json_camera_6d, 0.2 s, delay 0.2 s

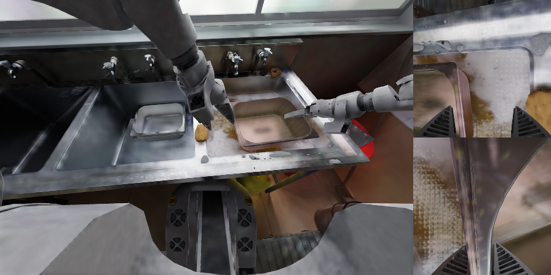R 409 -102 625, -37 2 93, -92 -12 -37, 23. L 50 -50 449, 37 44 82, -93 23 30, 74. Base. Head 0 57. Camera 449, 0 -55 -83
{"right": {"position": [0.409, -0.102, 0.625], "rotation": [-0.106, 0.992, -0.068, -0.922, -0.124, -0.368], "gripper": 0.023}, "left": {"position": [0.050, -0.050, 0.449], "rotation": [0.058, 0.870, -0.490, -0.927, 0.229, 0.296], "gripper": 0.074}, "base": [0.000, 0.000, 0.000], "head": [0.000, 0.997]}

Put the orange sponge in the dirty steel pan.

{"right": {"position": [0.409, -0.102, 0.624], "rotation": [-0.106, 0.992, -0.068, -0.922, -0.124, -0.368], "gripper": 0.000}, "left": {"position": [-0.004, -0.041, 0.461], "rotation": [-0.065, 0.914, -0.401, -0.974, 0.030, 0.226], "gripper": 0.075}, "base": [0.000, 0.000, 0.000], "head": [0.000, 0.995]}
